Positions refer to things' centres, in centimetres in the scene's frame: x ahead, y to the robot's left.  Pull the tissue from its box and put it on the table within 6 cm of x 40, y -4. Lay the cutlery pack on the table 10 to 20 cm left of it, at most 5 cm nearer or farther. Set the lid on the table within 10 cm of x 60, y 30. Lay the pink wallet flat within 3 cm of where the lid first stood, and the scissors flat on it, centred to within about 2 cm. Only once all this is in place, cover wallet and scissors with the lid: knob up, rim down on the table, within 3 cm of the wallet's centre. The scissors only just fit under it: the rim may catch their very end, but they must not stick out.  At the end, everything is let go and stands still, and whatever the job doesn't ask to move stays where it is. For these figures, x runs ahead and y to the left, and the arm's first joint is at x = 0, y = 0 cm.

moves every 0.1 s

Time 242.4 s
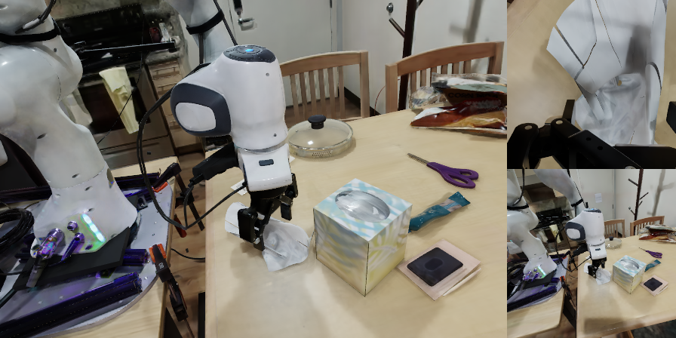C532 R491610359497600501562501578088e435450378

R503511497
R503511497
R503512497
R503510497
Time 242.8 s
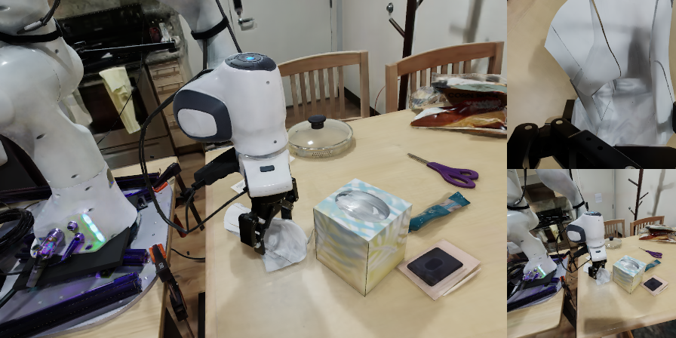C532 R491613359498600501562501578088e438452378

R502510497
R502510497
R502510497
R502511497
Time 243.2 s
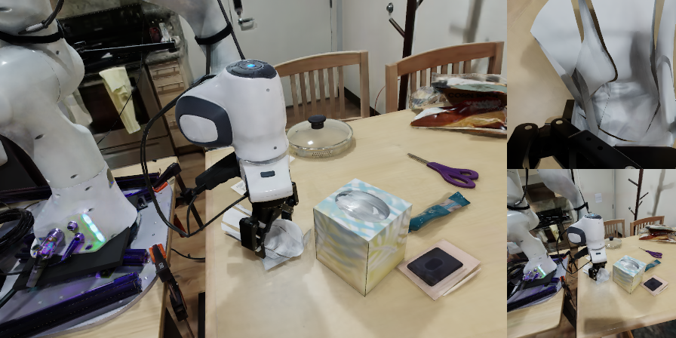C532 R491615359498600501562501578088e440453377

R501512497
R501510497
R501508497
R501505497
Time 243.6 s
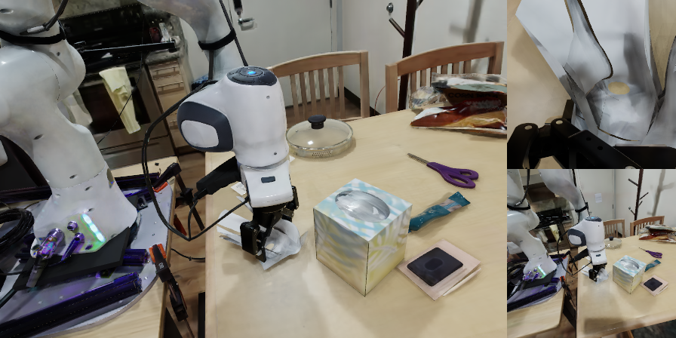C532 R491618359498600501562501578088e442454376

R502503498
R502502498
R501502498
R500502498
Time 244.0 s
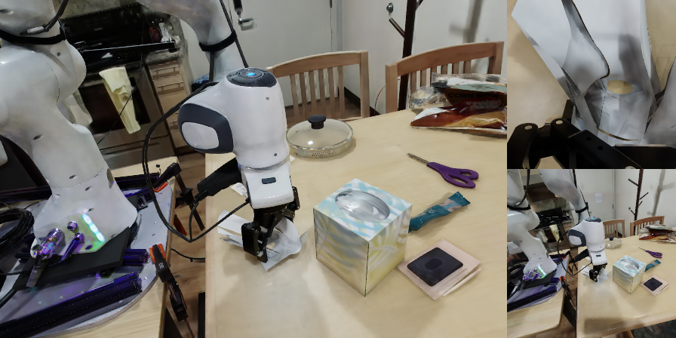C532 R492618359499600500562500578088e443455376

R499501498
R498500499
R498499500
R498499501
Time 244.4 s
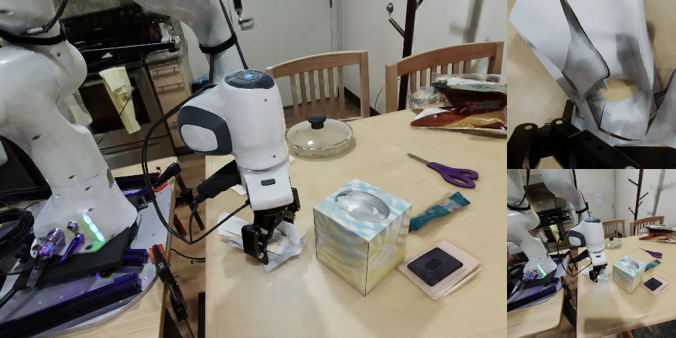C532 R492619358500600500562500578088e444455375

R498499501
R498499501
R498499501
R499499501
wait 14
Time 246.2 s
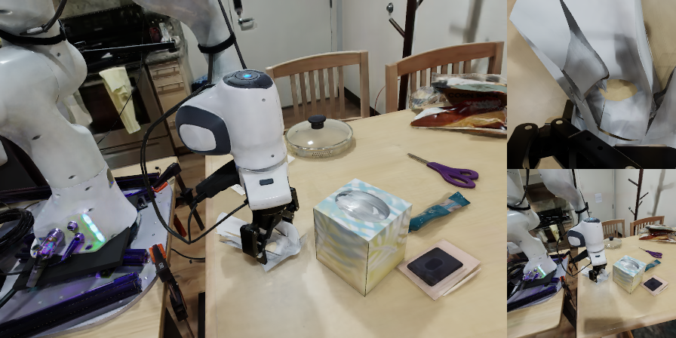C532 R492618358500600500562500578088e443455375

R500499500500500501467
R500499500500500501467
R500500500500500501470
R497502501500500501478
